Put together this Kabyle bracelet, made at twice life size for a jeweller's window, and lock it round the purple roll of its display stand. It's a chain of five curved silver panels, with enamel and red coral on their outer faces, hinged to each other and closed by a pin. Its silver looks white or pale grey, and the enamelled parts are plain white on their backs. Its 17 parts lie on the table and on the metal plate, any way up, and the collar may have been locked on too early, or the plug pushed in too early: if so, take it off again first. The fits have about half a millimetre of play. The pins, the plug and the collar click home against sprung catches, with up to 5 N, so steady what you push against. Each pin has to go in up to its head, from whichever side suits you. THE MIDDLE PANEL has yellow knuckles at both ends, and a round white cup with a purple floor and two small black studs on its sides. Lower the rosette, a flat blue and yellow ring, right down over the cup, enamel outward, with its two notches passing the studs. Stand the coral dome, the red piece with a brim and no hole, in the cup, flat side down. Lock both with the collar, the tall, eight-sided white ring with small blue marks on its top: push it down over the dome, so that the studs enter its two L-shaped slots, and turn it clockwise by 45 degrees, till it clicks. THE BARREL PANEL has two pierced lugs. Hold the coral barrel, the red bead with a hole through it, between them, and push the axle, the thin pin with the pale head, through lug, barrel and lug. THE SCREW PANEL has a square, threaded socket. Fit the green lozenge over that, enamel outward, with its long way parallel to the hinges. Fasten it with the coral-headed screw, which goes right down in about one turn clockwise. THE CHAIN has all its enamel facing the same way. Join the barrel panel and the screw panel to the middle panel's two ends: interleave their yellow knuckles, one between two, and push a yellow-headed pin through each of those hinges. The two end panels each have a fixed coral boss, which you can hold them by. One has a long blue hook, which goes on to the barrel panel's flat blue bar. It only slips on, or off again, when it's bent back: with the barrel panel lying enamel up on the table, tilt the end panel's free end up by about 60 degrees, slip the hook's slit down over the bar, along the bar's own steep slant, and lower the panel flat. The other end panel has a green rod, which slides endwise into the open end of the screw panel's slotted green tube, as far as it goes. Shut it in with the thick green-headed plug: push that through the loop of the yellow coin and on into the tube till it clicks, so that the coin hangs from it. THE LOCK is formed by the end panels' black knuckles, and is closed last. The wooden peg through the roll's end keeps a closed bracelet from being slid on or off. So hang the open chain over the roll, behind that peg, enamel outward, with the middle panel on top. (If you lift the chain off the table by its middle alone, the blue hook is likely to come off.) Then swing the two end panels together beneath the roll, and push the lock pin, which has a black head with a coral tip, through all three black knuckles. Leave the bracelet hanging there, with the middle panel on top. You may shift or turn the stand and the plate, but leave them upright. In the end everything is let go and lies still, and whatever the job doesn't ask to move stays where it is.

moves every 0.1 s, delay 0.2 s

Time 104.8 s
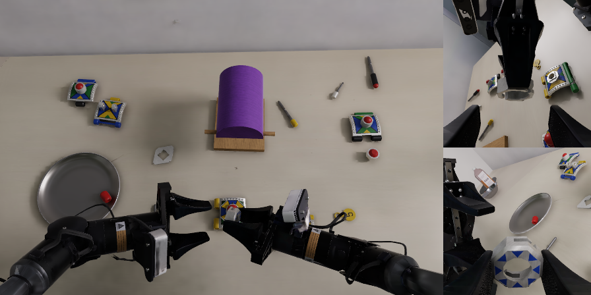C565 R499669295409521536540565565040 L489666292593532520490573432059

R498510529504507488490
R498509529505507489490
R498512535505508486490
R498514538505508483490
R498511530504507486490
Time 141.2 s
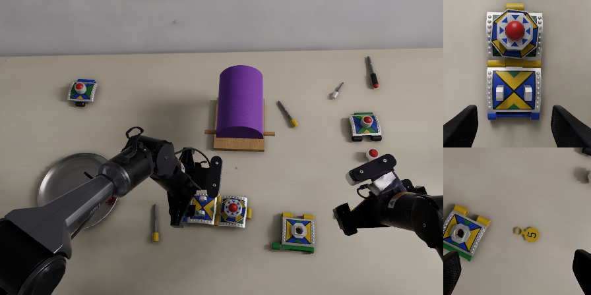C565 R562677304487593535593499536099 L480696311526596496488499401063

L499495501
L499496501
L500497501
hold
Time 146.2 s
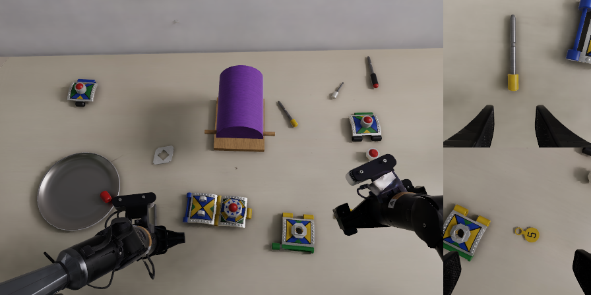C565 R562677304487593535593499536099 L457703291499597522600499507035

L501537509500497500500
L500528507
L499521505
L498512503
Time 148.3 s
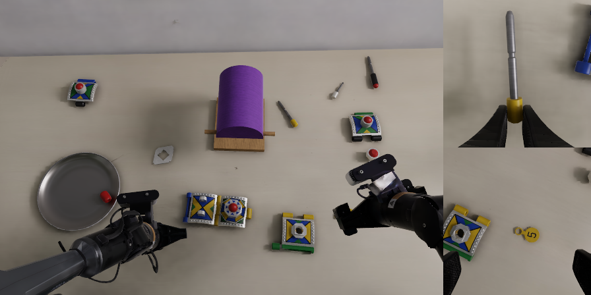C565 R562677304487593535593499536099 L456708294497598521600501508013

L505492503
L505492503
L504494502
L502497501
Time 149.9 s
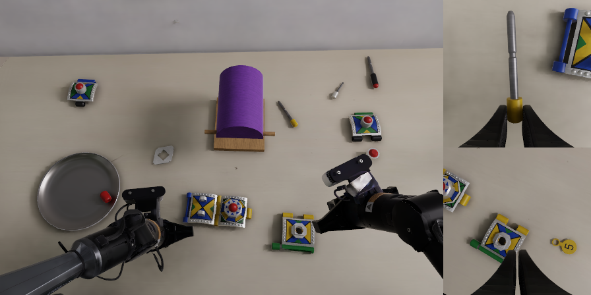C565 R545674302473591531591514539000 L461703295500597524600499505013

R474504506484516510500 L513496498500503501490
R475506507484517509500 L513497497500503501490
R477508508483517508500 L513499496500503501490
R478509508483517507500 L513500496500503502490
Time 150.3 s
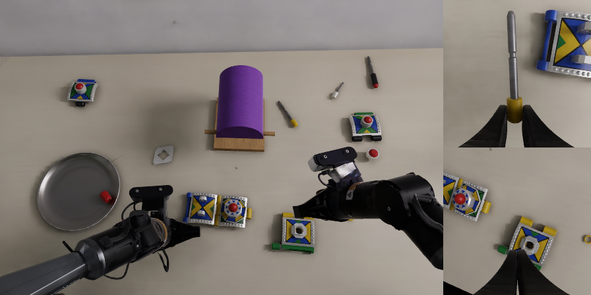C565 R537677304468592521594528521000 L466700295502597525600498501013

R479509508483518507500 L514500496499503502490
R479510507483518506500 L513500496499503502490
R479510507482518506500 L513499496500503502490
R479511507482518506500 L513499495500503502490
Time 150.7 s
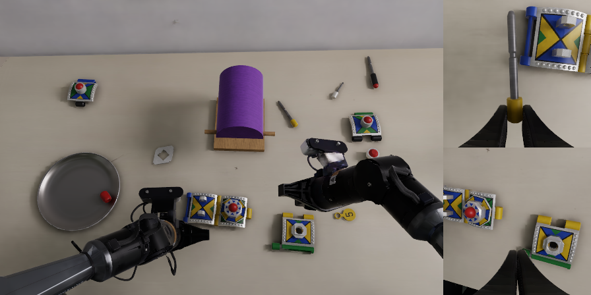C565 R531680308464593512593537496000 L470699294503597525600498498013

R479512507482518505500 L514502495500503502490
R479512507482518504500 L514505496500504502490
R480513507482518504500 L514507496500504502490
R480514506482518504500 L513507496501504502490
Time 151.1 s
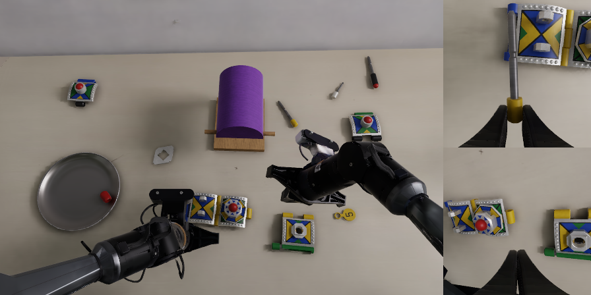C565 R526685311460592503587539469000 L475698292504597525600498495013

R479515506482518503500 L514507496501504501490
R480515506482518503500 L514507497501504501490
R480515506482518502500 L514508497501504501490
R480516505482518502500 L515508497502504501490
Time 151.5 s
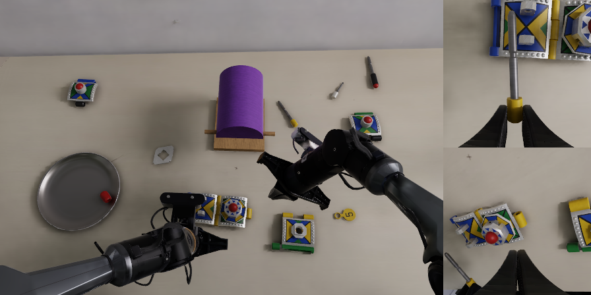C565 R520691314457590494577533445000 L479699290503597524600499491013

R480516505481518502500 L516508496502504500490
R480517504481517502500 L516509495502504500490
R481516503482516501500 L515509495501503500490
R484514502484514501500 L513509496501503500490
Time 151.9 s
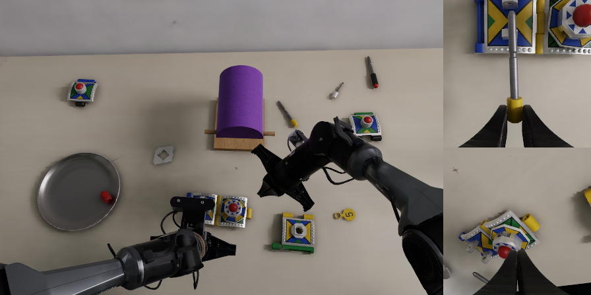C565 R515697317453587487562522425000 L483701289504597525599499487013

R486512501487512501500 L511508497501503500490
R490506499491507501500 L508506499
R491505499492505500500 L507506499
R491504500493505500500 L507505499
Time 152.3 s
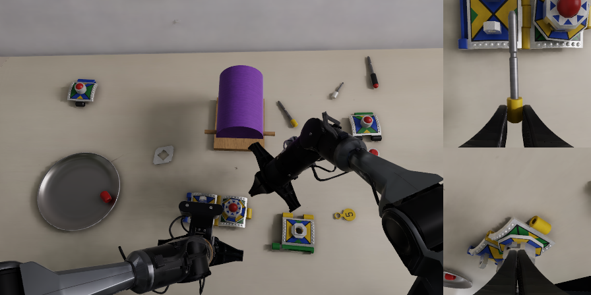C565 R512702318450585482550511414000 L486702287504597525599499485013

R491505499492505500500 L507506498501502500490
R491505498492505500500 L507506498
R491505498492505501500 L507506499
R491505498493505501500 L506506499501502501490
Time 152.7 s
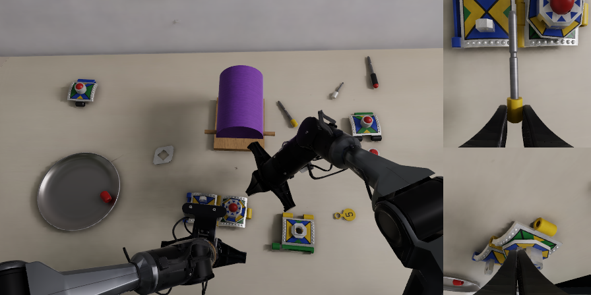C565 R510704319449584480545506411000 L488703286505597525599499485013

R493503497494503501500 L505505500
R495500497496501500500 L504504500
R496498498 L503504500
R496498497 L502504500
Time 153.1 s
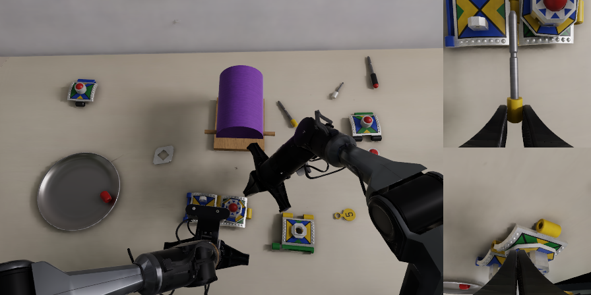C565 R509706319448583479540501408000 L489703286505597525599499484013

R496498497 L501505501
R497499496 L501504501
R497499497 L501502501
R498499497
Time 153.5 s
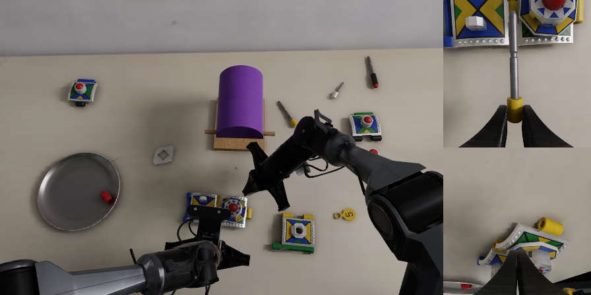C565 R509706319448582478540501408000 L489704286504596526599500483013

R499500499
hold
hold
hold
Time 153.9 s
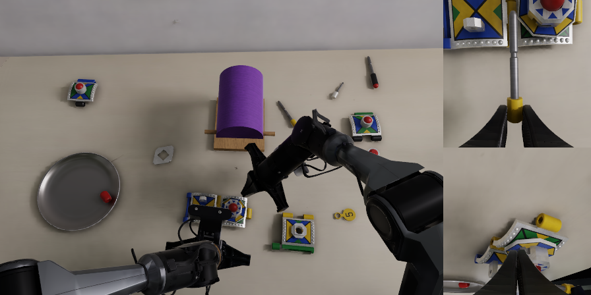C565 R508706318448582477541500409000 L489704286505596526599500483013

R493505504 L499506492
R485510507 L498511485
R478514510 L496515480
R476515511 L494518479500500502490
R476514513 L494519482
R479512513 L494518487
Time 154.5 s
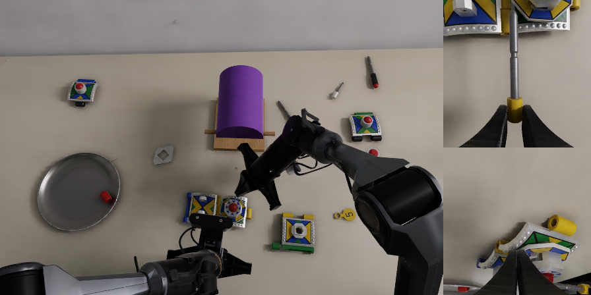C565 R502710320449582475542498409000 L490708281505596527598499482013

R482509511 L494515491
R485507509501502501500 L494513496
R487506507 L495512498
R488506506 L495511500
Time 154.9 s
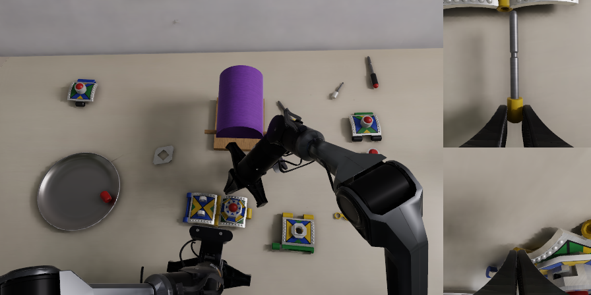C565 R497713323449582475543498410000 L490712278505596527598500482012

R489505506501502501500 L495510500
R492503505502502501500 L494507500
R494502502502502501500 L494506502
R496502499501503501500 L494506504
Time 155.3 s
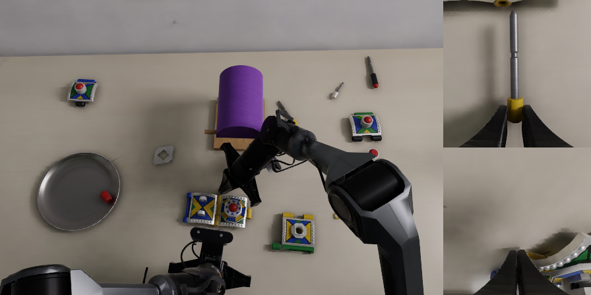C565 R494716323449582474543498410000 L490715278505596527598499482012

R497503496 L494506506
R499503496 L494505505
R499501498 L494503503
L495502502
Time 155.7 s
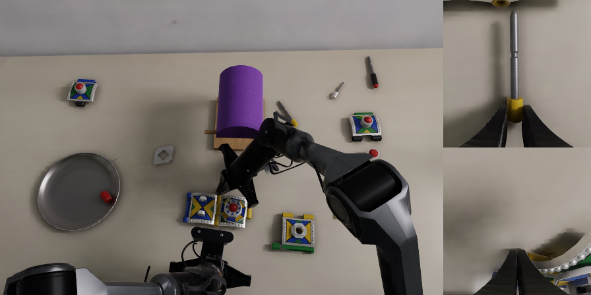C565 R493716322449582475541498409000 L490716279505596527598499482012

L495502501
L495502501
L495502501
L495501501
L496501500
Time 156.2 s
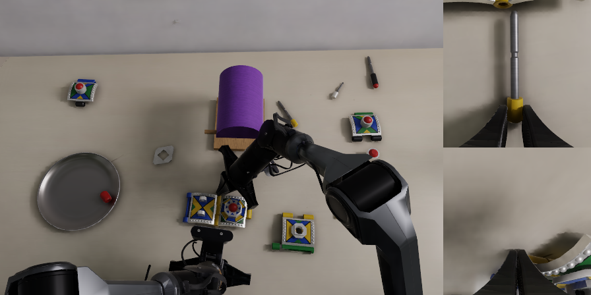C565 R493717322449582476541498409000 L490716279505596527598500483012

L497501500
hold
hold
hold
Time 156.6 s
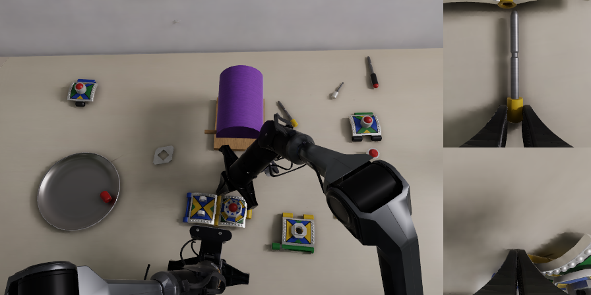C565 R493716323448582476540499408000 L489716279504596527598501482012

hold
L500499502
L500499504
L500500504
L501500503
L502501503
L502501503
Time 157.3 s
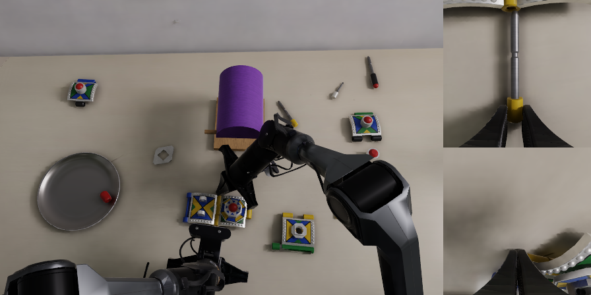C565 R493716323448582477540499408000 L488716280504596527598501482012

L502501504
L503499505
L503499505
L504499505
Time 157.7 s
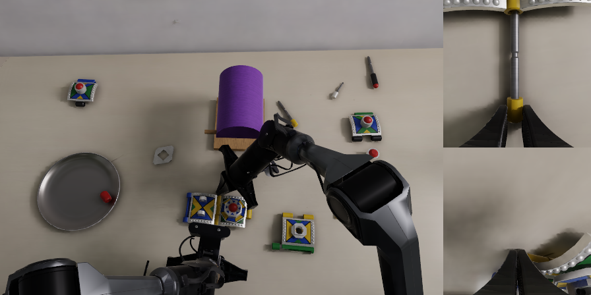C565 R493716323448582477540499408000 L488717281503596527598501482012

L504499504
L505499503
L505499502
L505499502
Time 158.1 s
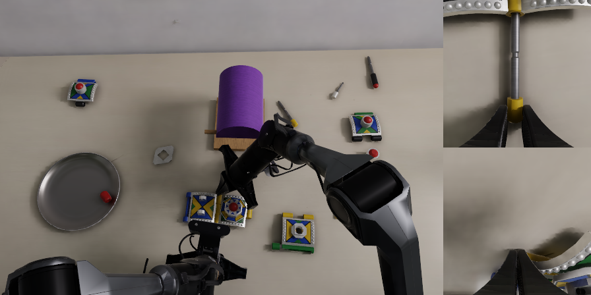C565 R493716323448582477540499408000 L488717282503596527598502481012

L505499502
L505499502
L504499501
L503499501
L502499500
hold
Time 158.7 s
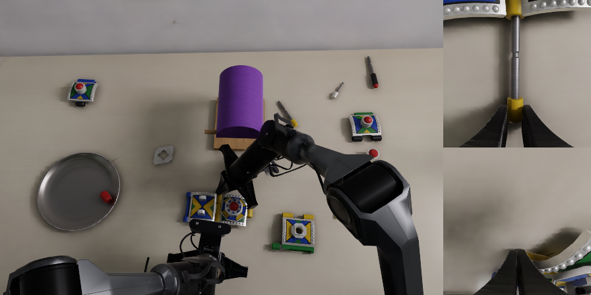C565 R493716323448582477540500408000 L488717283504596527598501482012

hold
hold
L503499502501498500490
L505499506501497500490
L503500509501497500490
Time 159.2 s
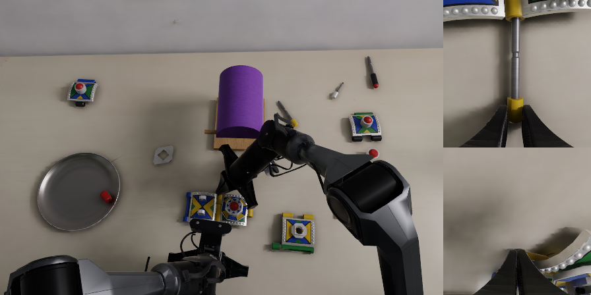C565 R493716323448582477540500408000 L489717283504596527598501482012

L500500510
L497499510
L496499510
R500500497 L496499510501499507490
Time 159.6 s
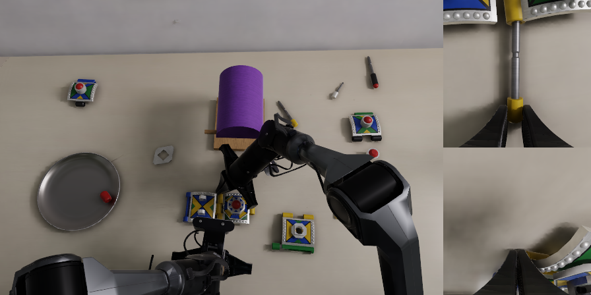C565 R493716323448582478540500408000 L490717284504596527599500484012

R500500497 L497499510502499514490
R499500496 L497499510501499506490
R499500496 L497500509500500495490
R499500497 L497500507500501485490
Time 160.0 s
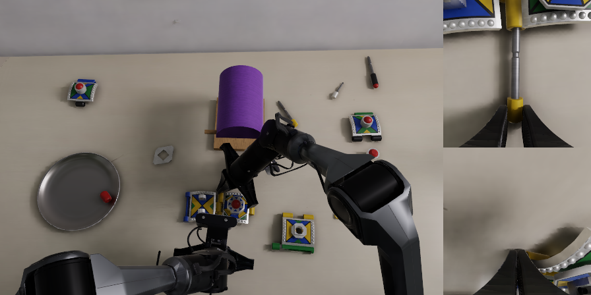C565 R493716324448582478539500408000 L490717286496596528599508486012

L498500505500501481490
L499500504501501493490
L499499504501501507490
L499499505502501516490
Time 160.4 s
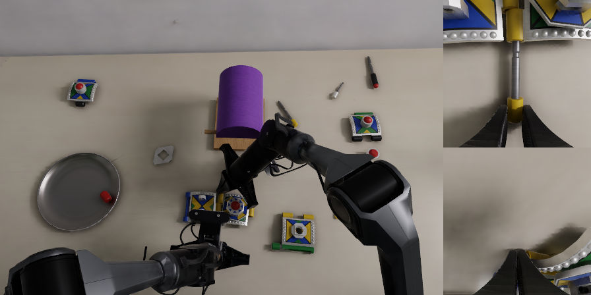C565 R493716323448582477540500408000 L490717288511596526599492487012

L500499505502501521490
L500499506501501508490
L499500507501502494490
L499500507501502491490
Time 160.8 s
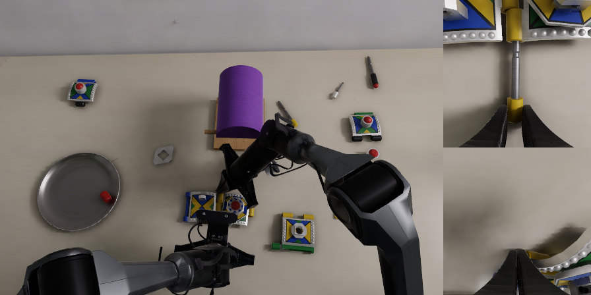C565 R493716323448582477540500408000 L491717288495596527599509487013

L500500506501502493490
L499499507501502497490
L499499507
L499499506
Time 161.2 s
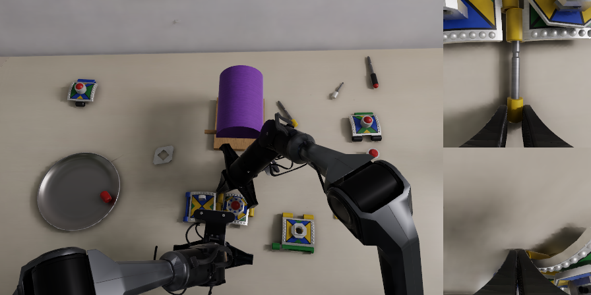C565 R493716323448582478540500408000 L491717288502596526599502487013

L499499506
R500500498 L499499506
R500500498 L499499506
L499499499
L499499492501503500490
R500501498 L500499492500503500490
L497499495
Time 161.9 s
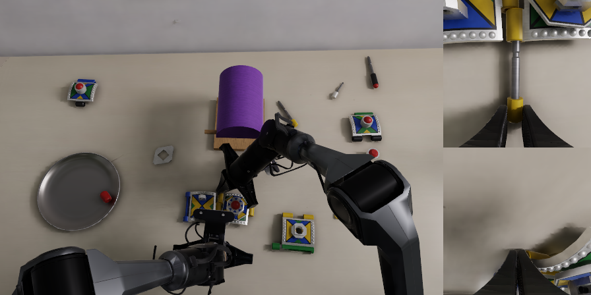C565 R493716323448582478540500408000 L491717288502596526599501487013

L495499498
L494499501
R501501502 L493499502
R501501502 L494499503501502507490
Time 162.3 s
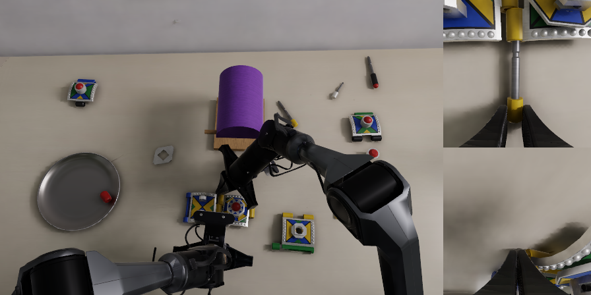C565 R493716322448582476541499409000 L491717287503596526599501486013

R501501502 L495499504502501514490
R501501502 L497499506501501505490
R501501502 L497499507500501494490
L498499507500500485490
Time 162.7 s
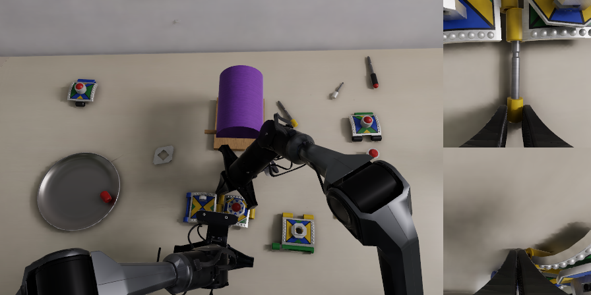C565 R493716322448582476541499409000 L490717287496596527598509484013

L499499507499500480490
L500499507500500493490
L501499507502500506490
L501499507503500516490
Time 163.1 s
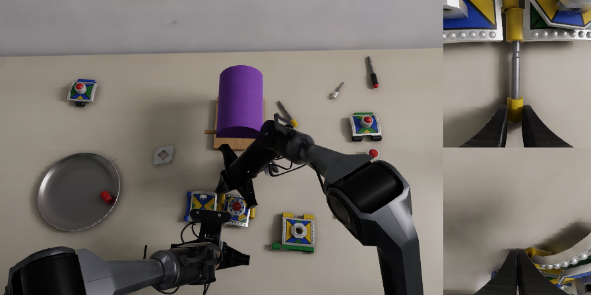C565 R493716323448582477540500408000 L490717288511596525598493484013

L501498506503499520490
L500499507502500507490
R500500498 L498499507500500494490
R500500498 L498499506500500491490
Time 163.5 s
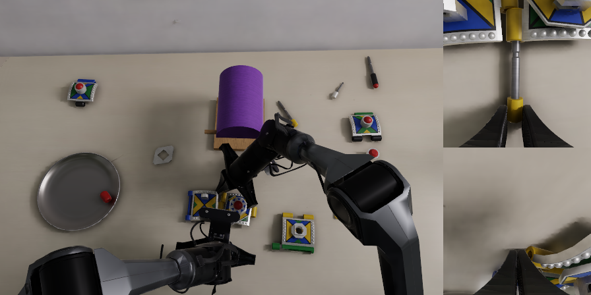C565 R493716323448582478540500408000 L491717288495596527598509484013

R500500498 L498499506500500493490
R500500498 L498499506501500497490
R500500498 L498499506
R500500498 L498499506
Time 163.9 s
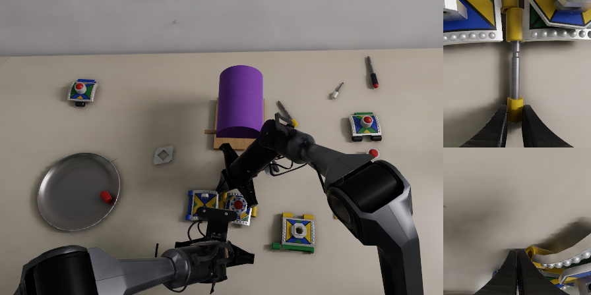C565 R493716324448582478539500408000 L491717289502597526599502484013

R500500498 L498499506
R500500498 L498499506
R500500498 L498499506
R500500498 L498499499501502499490
L498499491500505500490
L495499493500505500490
L492499497501504500490
R500501502 L490499501
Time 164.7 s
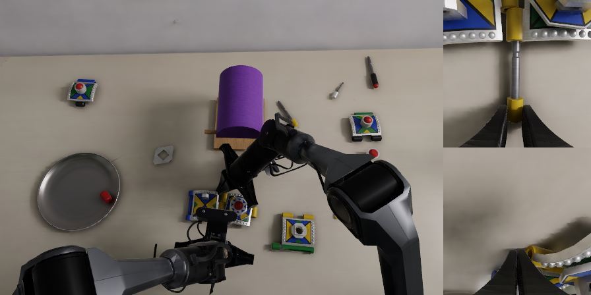C565 R493716322448582476540499409000 L491717288503597525598502481013

R500501504 L489499503
R500501504 L490499504501501508490
R500500504 L491499506502500515490
R500500504 L493499507502500507490
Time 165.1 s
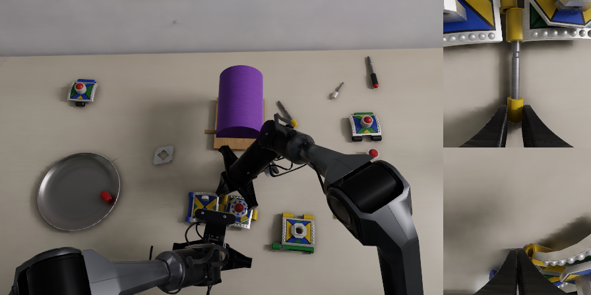C565 R493716322448582475541499409000 L491717287505597525598501479013

R500500503 L494499508500499495490
R500500502 L497499508499499485490
L498499507498499481490
L500499506500499493490
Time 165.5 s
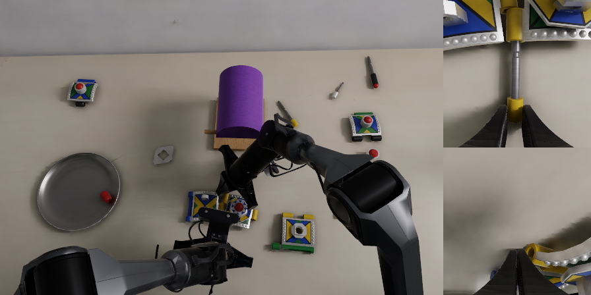C565 R493716323448582477540500408000 L490717289505597525597501478013

L502499505502498506490
L503498505503498516490
L504498506504499520490
L502499507502500507490
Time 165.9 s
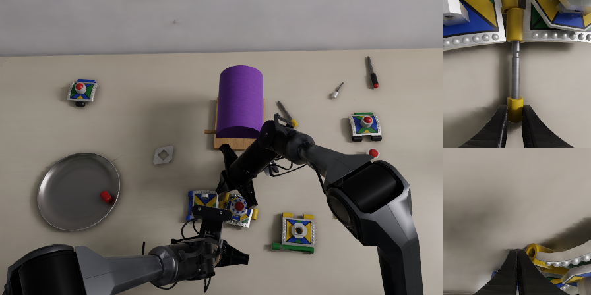C565 R493716323448582478540500408000 L491717289504597525598501479013

L501499507501500493490
L501499507500501491490
L500499507501500493490
L500499506501500497490
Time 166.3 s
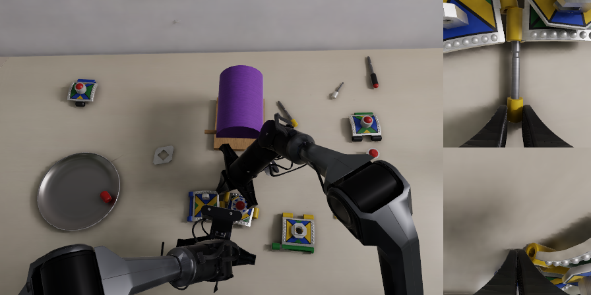C565 R493716323448582478539500408000 L491717289501597525598504480013

L499499506
L499499506
L499499506
L499499506
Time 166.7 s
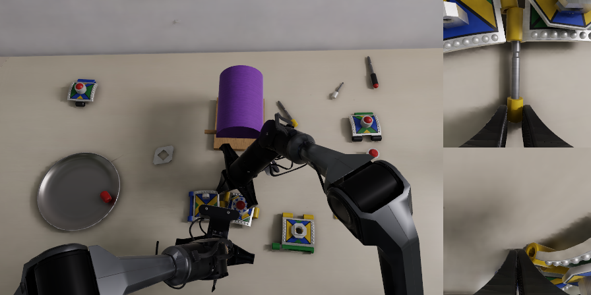C565 R493716323448582478539500408000 L492717289502597525598503479013

L499499506
L497498499501504499490
L495498493501507500490
L495498493501507500490
L495498496501505501490
R500500503 L494498500
R500500504 L493498503
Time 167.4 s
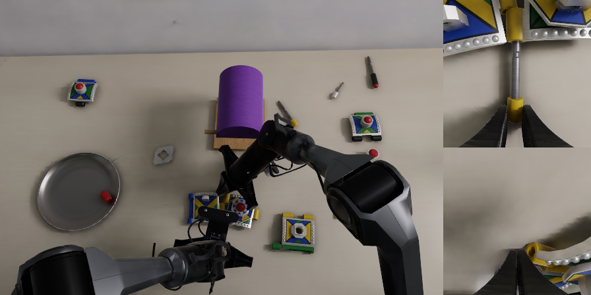C565 R493716322448582476541499409000 L491717288503597524597503476013

R500500504 L492498504
R500500504 L494498505502502507490
R500500504 L495498507503501514490
R500500504 L496498508502501506490
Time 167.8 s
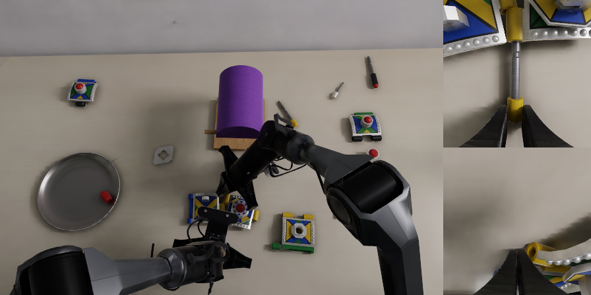C565 R493716322448582476541499409000 L490717288503597524597503475013

R500500503 L497498509500501494490
R500500502 L498499509499501485490
L500499508498501481490
L501498507500500493490
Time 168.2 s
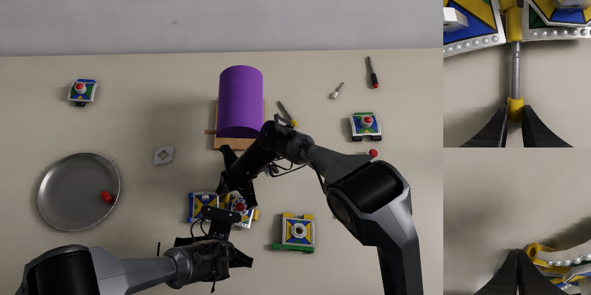C565 R493716323448582477540500408000 L490717289503597524596503474013

L502498506503500506490
L503498506505500515490
L503497507506501519490
L502498508503501506490
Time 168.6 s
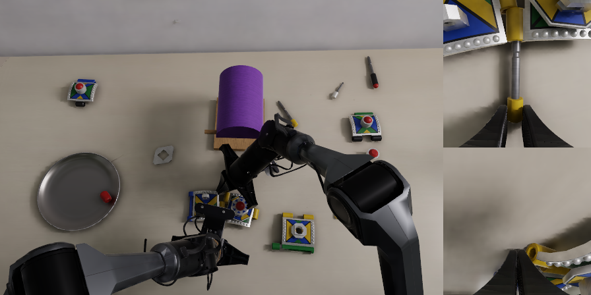C565 R493716323448582478540500408000 L490717289503597523597504474013

L502498509501502493490
L502498508500502490490
L502498508501502493490
R499500498 L501498507501501496490
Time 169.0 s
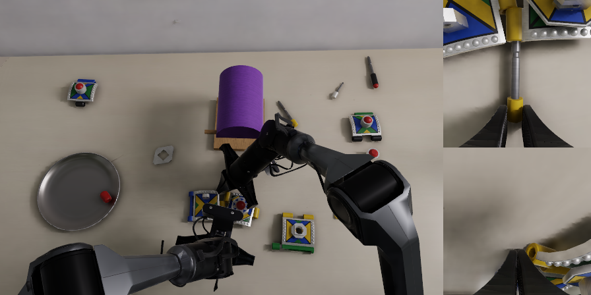C565 R493716324448582478539500408000 L491717290500597524597506475013

R499500497 L501498507502501497490
R499500497 L501498507502501498490
R499500497 L501498506
R499500497 L501498506
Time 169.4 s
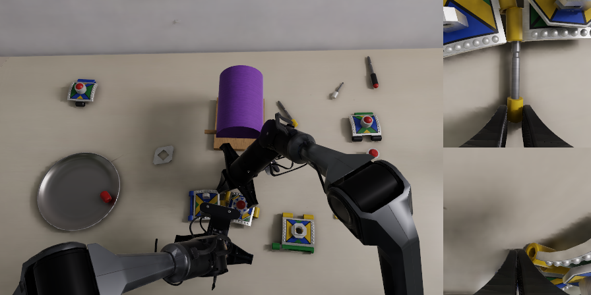C565 R493716324448582478539500408000 L491717290501597524597505475013

R499500497 L501498506
R499500498 L500500502502502499490
R499500498 L499502498502503499490
R499500498 L499501497503503505490
R500500498 L498501496504503511490
L498501496502503505490
L499501497500503495490
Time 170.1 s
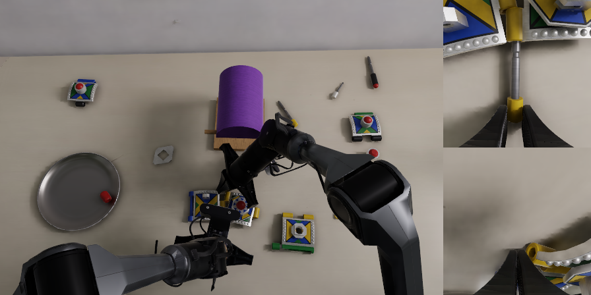C565 R493716323448582477540500408000 L491717289499597525597508475013

R500501503 L499501497498503487490
R500501503 L499501496498503483490
R500501503 L499501495499503494490
R501501503 L498501494501502505490
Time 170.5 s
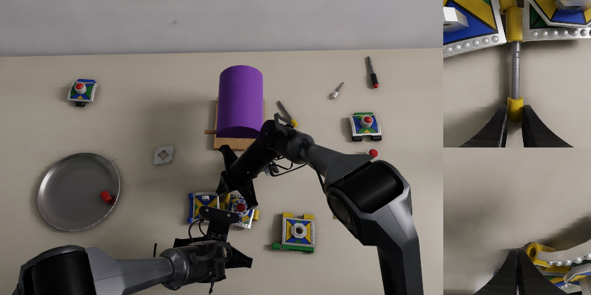C565 R493716322448582476541499409000 L490717288507597524597500474013

R501501503 L497501493503502514490
R501501504 L498501493504502517490
R501500506 L497501493502502507490
R501499507 L497501493500503496490
